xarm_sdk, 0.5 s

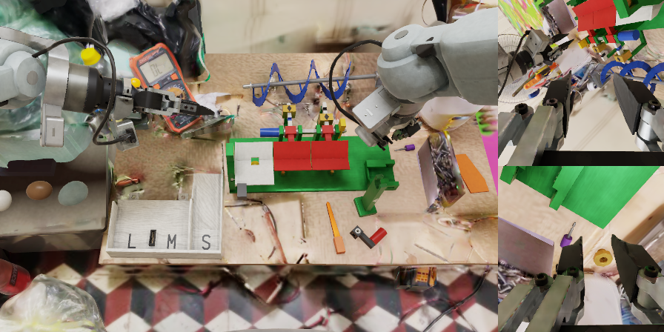R 548 -230 88, 20 -19 -96, 80 59 5, 23. L 504 130 231, 12 -87 -49, 50 48 -72, 35. Camera 103 46 844, 44 1 -90, 1 -100 -1
right.set_servo_cartesian([548.1, -229.9, 88.5, 177.1, 15.4, 125.7])
right.set_gripper_position(216)
left.set_servo_cartesian([504.0, 129.7, 231.3, -123.8, 29.3, 169.9])
left.set_gripper_position(324)

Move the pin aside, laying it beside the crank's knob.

right.set_servo_cartesian([554.6, -257.7, 69.0, 178.4, 12.1, 110.9])
right.set_gripper_position(225)
left.set_servo_cartesian([504.0, 129.5, 231.5, -123.7, 29.3, 169.9])
left.set_gripper_position(331)
